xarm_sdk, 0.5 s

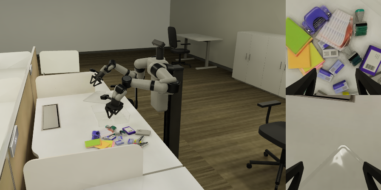R 502 -406 167, 72 13 -68, 17 -99 -1, 89. L 482 312 170, 16 -28 -95, -80 -59 4, 56. Base. Camera 775 1768 845, -31 -89 -34, -95 32 0
right.set_servo_cartesian([502.5, -406.3, 166.7, -179.1, -47.1, 9.0])
right.set_gripper_position(841)
left.set_servo_cartesian([482.3, 311.6, 170.0, 177.6, -18.9, -52.9])
left.set_gripper_position(531)
base.move(0.0, 0.0, 0.0)

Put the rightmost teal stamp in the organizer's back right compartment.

right.set_servo_cartesian([502.4, -406.2, 166.4, -179.0, -47.0, 8.9])
left.set_servo_cartesian([455.6, 229.8, 108.6, 178.2, -2.8, -50.3])
left.set_gripper_position(527)
